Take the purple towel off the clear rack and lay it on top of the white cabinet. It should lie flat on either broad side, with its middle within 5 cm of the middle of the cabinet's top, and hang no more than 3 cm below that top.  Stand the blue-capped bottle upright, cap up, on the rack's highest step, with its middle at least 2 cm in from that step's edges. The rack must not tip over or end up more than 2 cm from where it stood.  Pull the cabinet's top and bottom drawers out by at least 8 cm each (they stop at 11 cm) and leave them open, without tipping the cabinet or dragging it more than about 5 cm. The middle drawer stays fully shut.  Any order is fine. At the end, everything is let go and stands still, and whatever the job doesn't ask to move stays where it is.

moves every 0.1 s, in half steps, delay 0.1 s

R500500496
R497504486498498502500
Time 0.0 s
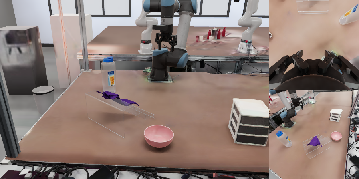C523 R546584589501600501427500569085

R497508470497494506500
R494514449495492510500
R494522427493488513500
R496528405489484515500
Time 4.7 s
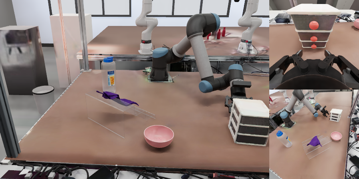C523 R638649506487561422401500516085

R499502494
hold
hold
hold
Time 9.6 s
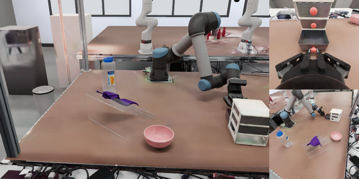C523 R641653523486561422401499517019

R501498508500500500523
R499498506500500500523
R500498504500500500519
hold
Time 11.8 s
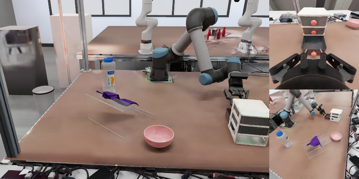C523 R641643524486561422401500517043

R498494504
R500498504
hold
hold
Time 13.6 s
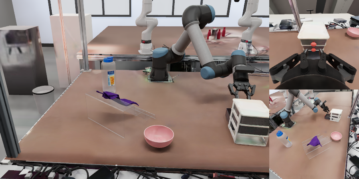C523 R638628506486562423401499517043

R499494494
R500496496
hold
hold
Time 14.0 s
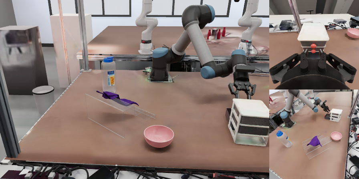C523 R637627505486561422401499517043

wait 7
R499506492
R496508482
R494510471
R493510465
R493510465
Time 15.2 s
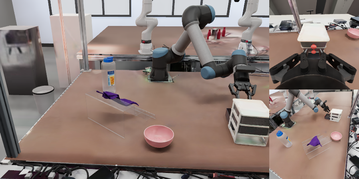C523 R637627504486561422401500517043

R495510469
R496510478502500500460
R497508484502500500460
R497508490502500500460
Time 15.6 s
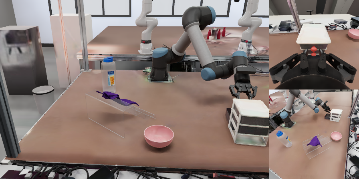C523 R637628500486561422401500517043

R499506494
R498506496500500500469
R498506496500500500481
R498504496500500500481
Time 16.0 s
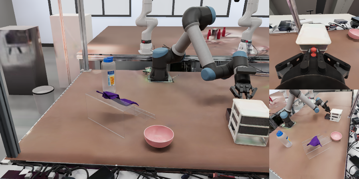C523 R637628500486561422401500517019

R498504498500500500481
R498504500
R498504500
R498504500
R498504502
R499504508
R501504514
R504504524
R505504535
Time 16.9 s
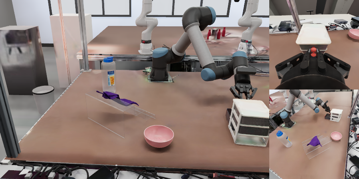C523 R637628499487561422401500517019

R506504543
R508504547
R508504551
R508504551
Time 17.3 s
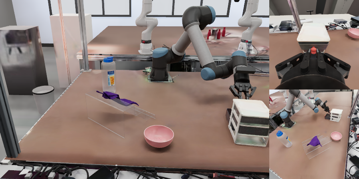C523 R637628503486561422401500517019

R508504553
R508504553
R508504553
R507504555
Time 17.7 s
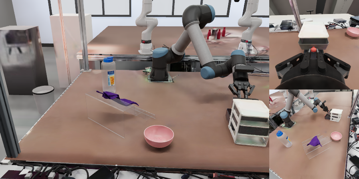C523 R638628509486561422401500517019

R507504555
R507502555
R508502553
R508502553
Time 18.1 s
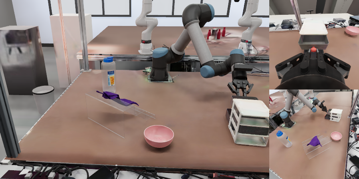C523 R639628514487561422401500517019

R508502553
R508500551
R506500545
R505498539
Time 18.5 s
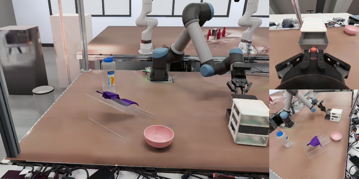C523 R640628520486561422401500517019

R504498528
R502498520
R501498514500500500523
R501498510500500500523
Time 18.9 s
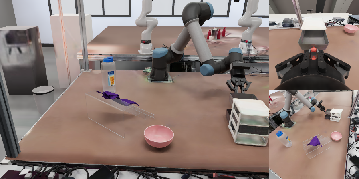C523 R641629523486561422401500517019

R499498506500500500523
R500498504500500500523
R500498500500500500519
hold
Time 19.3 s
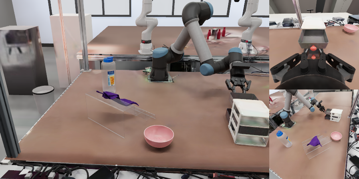C523 R641629525486562422401500517041

R500496498
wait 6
R502488502
R502478504
R501468506
R501462508
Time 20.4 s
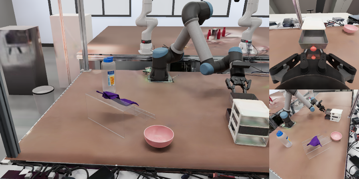C523 R641627525486562422401500517043

R501458508500500500508
R501456508500500500508
R501456506500500500514
R501454506500500500514
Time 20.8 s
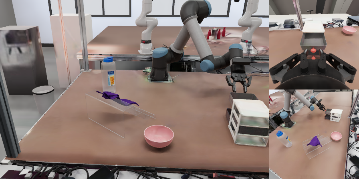C523 R641622525486562422401500517046

R502454504500500500514
R502454504500500500512
R502454504500500500513
R502454504500500500511
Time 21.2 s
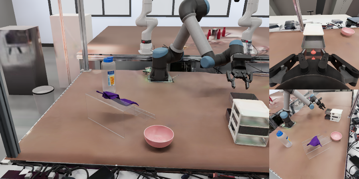C523 R641617526487562422401500517059

R502452504500500500513
R502452504500500500511
R502452504500500500513
R502454504500500500512
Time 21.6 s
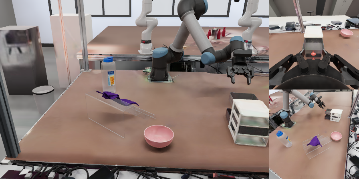C523 R641611526487562423401500517070

R502454504500500500513
R502454504500500500511
R502464504500500500507
R502476502500500500506
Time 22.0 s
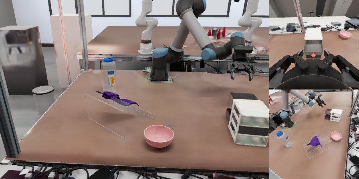C523 R641606526487562423401500517082

R502486502
R502492502
R502496502
hold
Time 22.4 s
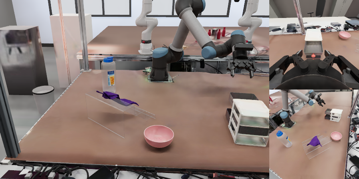C523 R641603527487562423401500517085

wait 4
R496502498
R487506491500500504500
R471510481499498508500
R450518470499496512500
R427528458500494518500
R402538447502492524500
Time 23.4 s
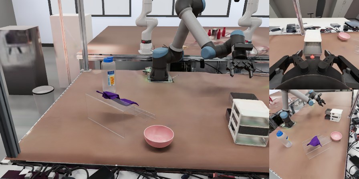C523 R639603525486561422401497516085

R381548440503490530500
R359554436503490534500
R339558434505488541500
R319562434506488545500
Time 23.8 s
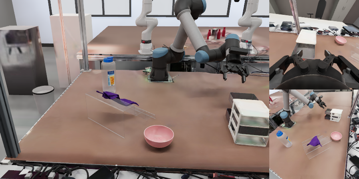C523 R626607518482559422402486512085

R303564439506486549500
R288564444508486551500
R275564453509486555500
R266562464511486557500
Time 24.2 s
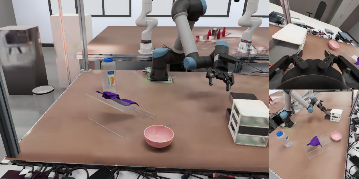C523 R603613510475556421406467507085

R259560477513486559500
R256558491515488561500
R257556505517488564500
R260552518519488564500
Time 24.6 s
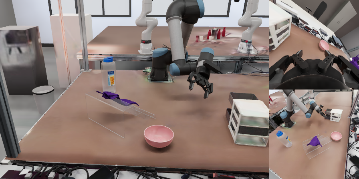C523 R575619506466552422416445500085

R265548530521490564500
R274544541521492562500
R283540552523492562500
R296536561523494560500
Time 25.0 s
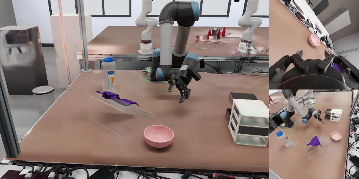C523 R546624508456547424434425492085

R312532566523494556500
R327528570524496552500
R346524569524498548500
R366520569522498544500
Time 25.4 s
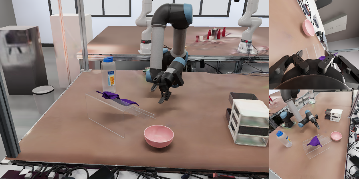C523 R523627515447542427454413483085

R384518564521498538500
R405516556519500532500
R426514548516500525500
R447512536513500517500
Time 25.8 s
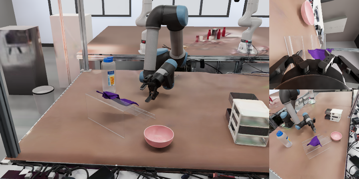C523 R508628522440539430469408476085

R468510523509500511500
R481510514505500506500
R491510509
R495510508
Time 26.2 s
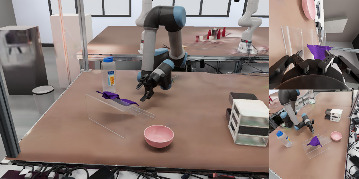C523 R504628525438537431475407473085

R497508506
R497508506
R500508504
R500506504
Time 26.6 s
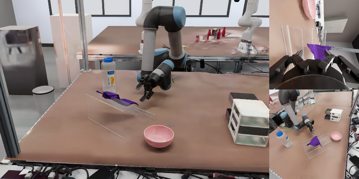C523 R503629526438537431475407472085

R500504502
hold
hold
hold
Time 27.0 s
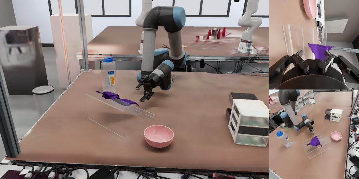C523 R503630526438538432475407472085

hold
R495504492500500500495
R487510485500500500495
R480516480500500500490
R476520476500500500490
R472522472500500500491
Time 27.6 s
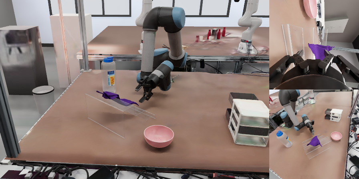C523 R502631525438538432475407472080

R471520469500500500492
R478514476
R478512476
R478510476
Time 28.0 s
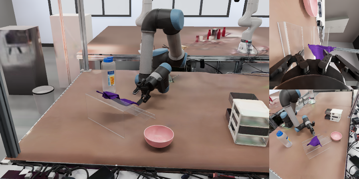C523 R499633522438538432475407472073

R480508478
R480508476
R480508476
R482508478
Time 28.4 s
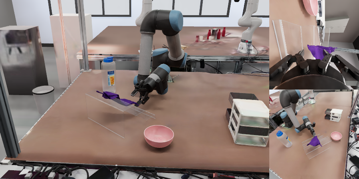C523 R497634520438538432475407472072

R484506479
R484506481
R487504485
R491504489500500500460
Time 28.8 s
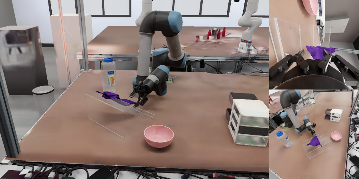C523 R495635517438538432475407472072

R495502494500500500460
R496500496500500500460
R498500496
R498500496500500500460
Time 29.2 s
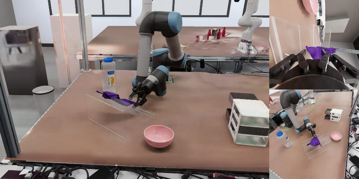C523 R494636517438538432475407472054

R498500498500500500460
R498500498500500500467
R500500500500500500468
R500500500500500500476
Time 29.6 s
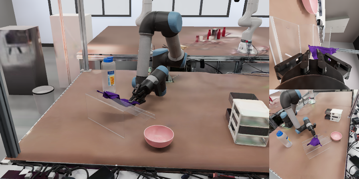C523 R494635516438538432475407472020

R500500500500500500484
R500500500500500500484
R500502500500500500484
R500502502
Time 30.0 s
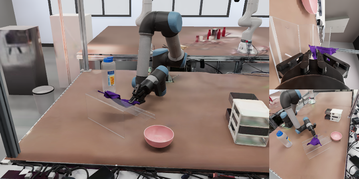C523 R494635516438538431475407472016

R502502502
hold
hold
R504492504
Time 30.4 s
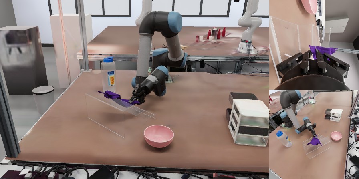C523 R494635516438537431475407472015

R505482506
R507470509
R509462509
R507466509
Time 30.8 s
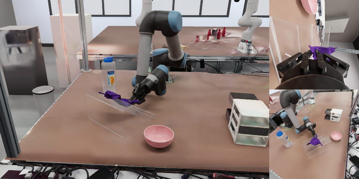C523 R494634516438538432475407472014

R505474506
R506482504
R504488502
R504492502
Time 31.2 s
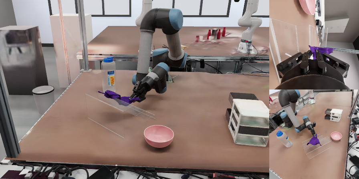C523 R494631517438538432475408471014

R502494502
R502496502
hold
hold
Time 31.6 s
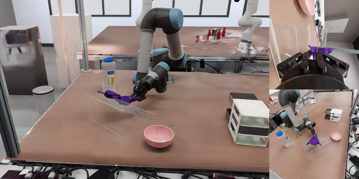C523 R495630517438538432475407472014

hold
R500494496
R501474490502496498490
R502444482504492498490
R506408476506488497490
R510372475508486495490
